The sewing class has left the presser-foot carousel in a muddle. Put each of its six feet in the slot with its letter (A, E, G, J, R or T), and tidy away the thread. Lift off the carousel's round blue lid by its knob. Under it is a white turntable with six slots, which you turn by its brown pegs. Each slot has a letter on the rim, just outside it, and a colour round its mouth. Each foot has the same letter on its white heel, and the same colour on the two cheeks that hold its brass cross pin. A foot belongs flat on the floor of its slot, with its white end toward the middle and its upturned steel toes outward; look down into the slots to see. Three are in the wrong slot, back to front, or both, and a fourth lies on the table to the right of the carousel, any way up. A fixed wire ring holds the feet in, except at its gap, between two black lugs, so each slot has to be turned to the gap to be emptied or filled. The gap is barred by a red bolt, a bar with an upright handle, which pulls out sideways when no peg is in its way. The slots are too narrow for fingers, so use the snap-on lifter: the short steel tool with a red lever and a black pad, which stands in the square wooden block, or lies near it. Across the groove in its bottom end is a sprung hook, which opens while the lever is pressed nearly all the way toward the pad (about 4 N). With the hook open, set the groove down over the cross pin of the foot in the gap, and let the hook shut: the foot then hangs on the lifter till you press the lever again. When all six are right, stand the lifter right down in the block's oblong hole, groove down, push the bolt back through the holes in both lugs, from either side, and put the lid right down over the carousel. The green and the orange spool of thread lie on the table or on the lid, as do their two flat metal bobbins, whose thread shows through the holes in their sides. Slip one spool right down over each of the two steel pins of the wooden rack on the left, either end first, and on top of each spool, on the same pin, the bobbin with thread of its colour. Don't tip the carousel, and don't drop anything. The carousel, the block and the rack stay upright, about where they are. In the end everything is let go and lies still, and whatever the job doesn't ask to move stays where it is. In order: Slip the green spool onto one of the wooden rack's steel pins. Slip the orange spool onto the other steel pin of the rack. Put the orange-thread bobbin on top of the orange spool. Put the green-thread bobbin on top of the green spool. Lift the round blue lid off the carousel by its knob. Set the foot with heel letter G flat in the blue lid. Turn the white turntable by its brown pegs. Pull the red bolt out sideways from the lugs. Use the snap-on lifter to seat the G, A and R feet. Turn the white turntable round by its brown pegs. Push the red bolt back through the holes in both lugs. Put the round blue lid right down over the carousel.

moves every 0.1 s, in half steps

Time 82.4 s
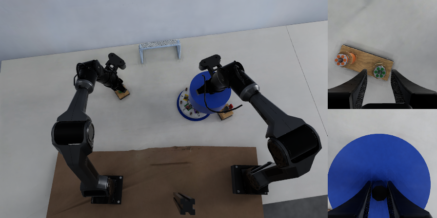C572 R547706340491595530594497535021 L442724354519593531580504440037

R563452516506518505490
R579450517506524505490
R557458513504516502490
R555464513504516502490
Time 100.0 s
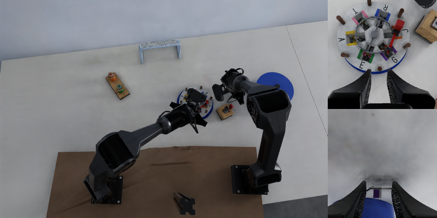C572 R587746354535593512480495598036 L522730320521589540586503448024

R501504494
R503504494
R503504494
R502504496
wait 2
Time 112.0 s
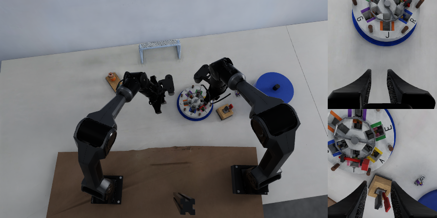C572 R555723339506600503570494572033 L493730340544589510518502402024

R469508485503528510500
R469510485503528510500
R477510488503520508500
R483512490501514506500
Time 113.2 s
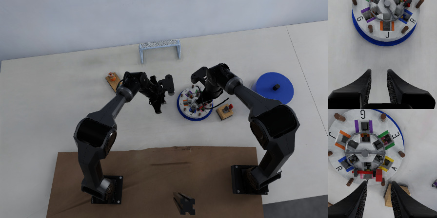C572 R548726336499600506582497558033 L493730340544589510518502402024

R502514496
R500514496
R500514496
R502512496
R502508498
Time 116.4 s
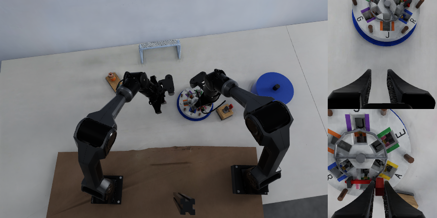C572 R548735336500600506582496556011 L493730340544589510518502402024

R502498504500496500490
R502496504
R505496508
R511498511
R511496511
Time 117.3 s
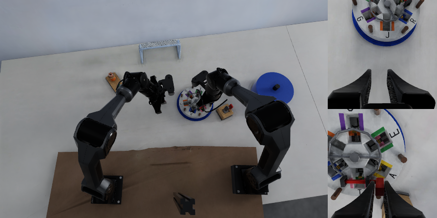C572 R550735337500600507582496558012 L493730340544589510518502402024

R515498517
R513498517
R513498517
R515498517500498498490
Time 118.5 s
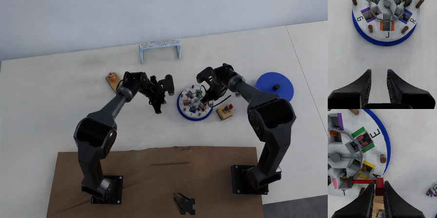C572 R556735342500600507581496558012 L493730340544589510518502402024

R519498518
R517498516
R517498516
R517498518
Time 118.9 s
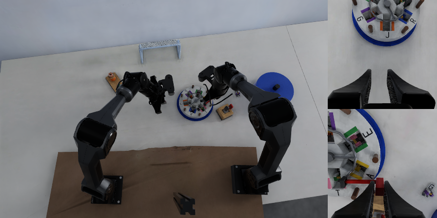C572 R558735343500600507581495558012 L493730340544589510518502402024

R515496515
R511496511
R507498507
R505498507
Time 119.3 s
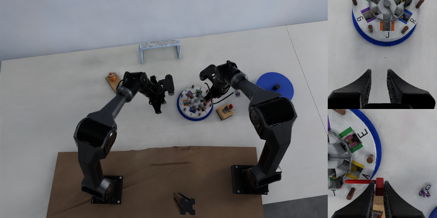C572 R559735344500600508581495558012 L493730340544589510518502402024

R506498505
R504498504
hold
hold
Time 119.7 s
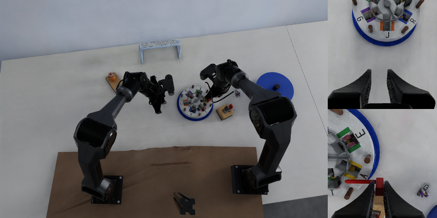C572 R559735345501600507581495559012 L493730340544589510518502402024

hold
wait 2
R511486509
R522472520
R522428524
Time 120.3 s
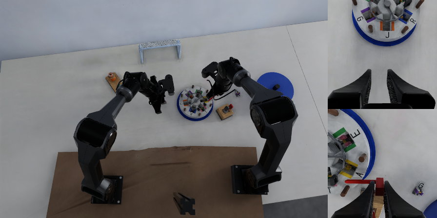C572 R562732347501600507581495559012 L493730340544589510518502402024

R516392523
R511368529512500503490
R511360537524500506490
R516426548518502506490
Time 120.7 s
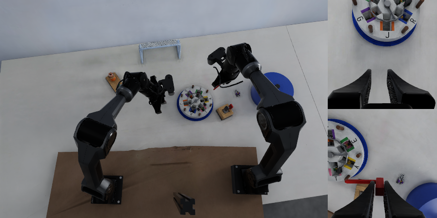C572 R564713353499599513581493558012 L493730340544589510518502402024

R519490556506502503490
R518532552
R513562535490500499490
R506576525486500499490
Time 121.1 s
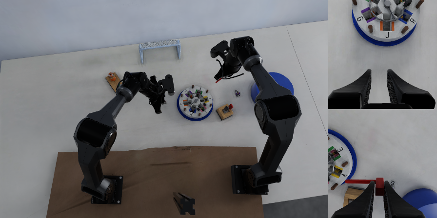C572 R567718361500599512582494557012 L493730340544589510518502402024

R502582518484500499490
R501560512490500499490
R501556510
R501554512
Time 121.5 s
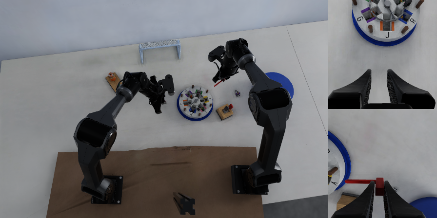C572 R568729362501600505582497558012 L493730340544589510518502402024

R501558512
R499556508
R500548504
R500538502
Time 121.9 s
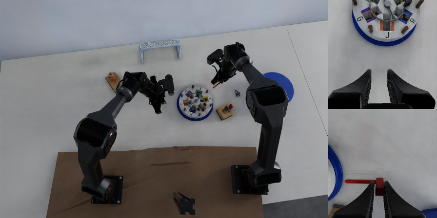C572 R568737364501600505581497558012 L493730340544589510518502402024

R498532502
R498528500
R498524498
R498522498
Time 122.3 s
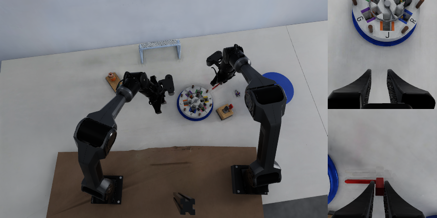C572 R568741364501600505581496558012 L493730340544589510518502402024

R498522498
R498524498
R498520498
R498514498
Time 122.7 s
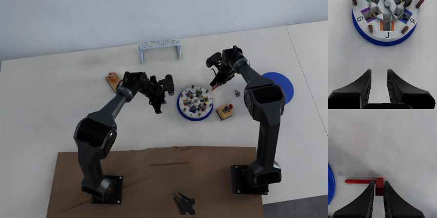C572 R568744364501600505582496558012 L493730340544589510518502402024

R498508498
R498504496
R498504496
R498504498
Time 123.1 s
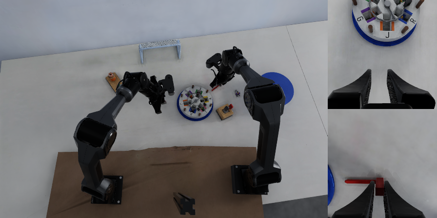C572 R568745364500600505582497558012 L493730340544589510518502402024

hold
hold
hold
hold
R498498500500500500520
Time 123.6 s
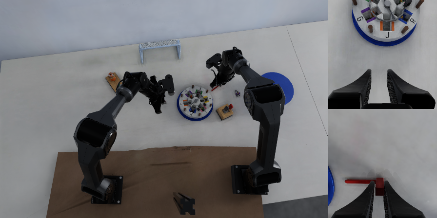C572 R568745364500600506582497558014 L493730340544589510518502402024

R498498500500500500520
R498498500500500500515
hold
hold
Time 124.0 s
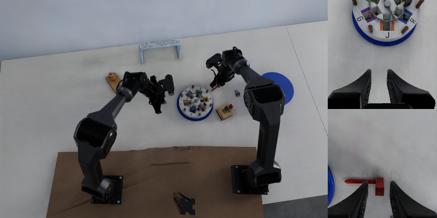C572 R568745364500600506582497558030 L493730340544589510518502402024

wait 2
R500470500
R500442500
R500422474498504498506
R503414446496510498506
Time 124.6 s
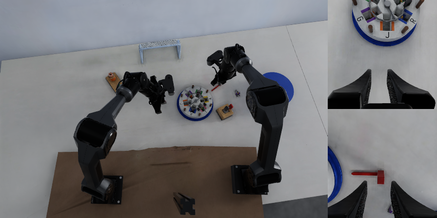C572 R568736362500600506582496557034 L493730340544589510518502402024

R505428426494514497511
R506448414492514495509
R507466424492512495500
R507472424492512495509
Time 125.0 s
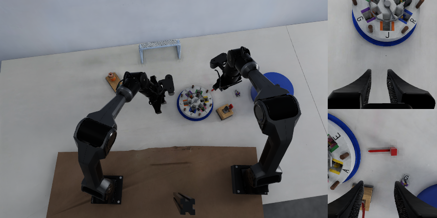C572 R568727350501600504586497551045 L493730340544589510518502402024

R509472420492514495508
R508474426493514493500
R508484430493512493500
R510492437495510493500
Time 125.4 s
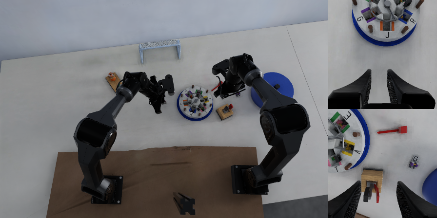C572 R568722339502600501589497545051 L493730340544589510518502402024

R509498441494510495500
R508500451496508496500
R507500462496506496500
R506506474498506496500
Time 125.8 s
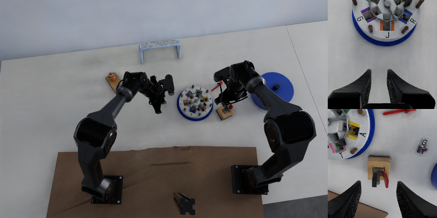C572 R569722330504600498591497541051 L493730340544589510518502402024

R506510482
R505514486
R505516490
R505512494
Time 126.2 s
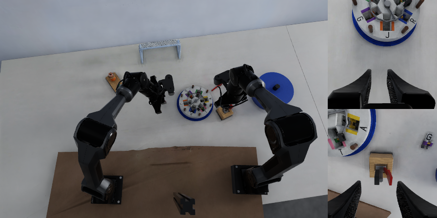C572 R569724328504600497592497539051 L493730340544589510518502402024

R506512497
R506514501
R506510501
R506508501
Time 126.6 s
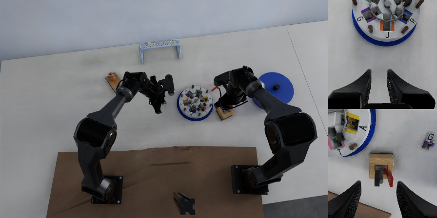C572 R569725327504600498592497539051 L493730340544589510518502402024

R506506501
R506504501
R506504501
R506504501
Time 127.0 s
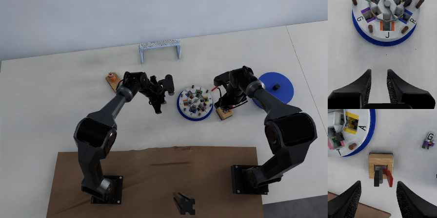C572 R569725327504600498592497539051 L493730340544589510518502402024

R504504500
R502504500
R502504500
hold
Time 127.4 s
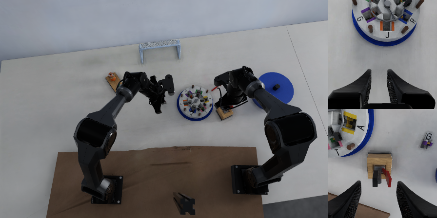C572 R569725328505600498592496539051 L493730340544589510518502402024

hold
hold
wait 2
R498514500504500502500
R500524500510500505500
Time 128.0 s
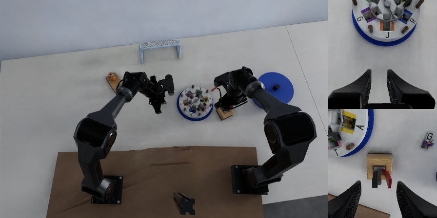C572 R569727327505600499592496539051 L493730340544589510518502402024

R500528500511500507500
R498524502511500507500
R496512504511500507500
R497508506507500507500
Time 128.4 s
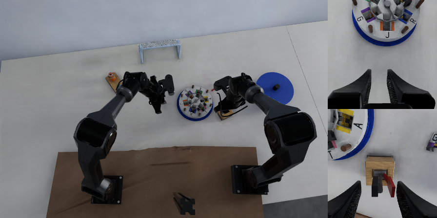C572 R570732327503600503592496540051 L493730340544589510518502402024

R497506506506500505500
R497508506
R498506504
R498508502
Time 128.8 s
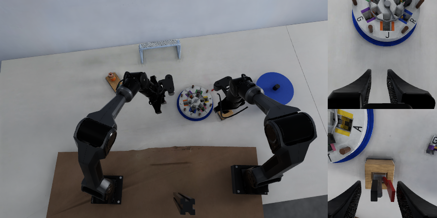C572 R569733327502600506592496540051 L493730340544589510518502402024

R498508500
R498506500
R498504500
R498502500
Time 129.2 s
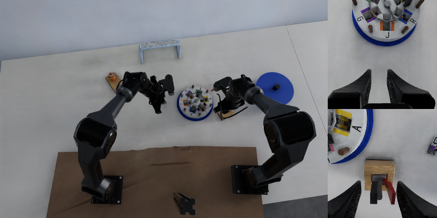C572 R569734327502600506592496540051 L493730340544589510518502402024

hold
hold
R498500498500502502463
R500500498500502502463
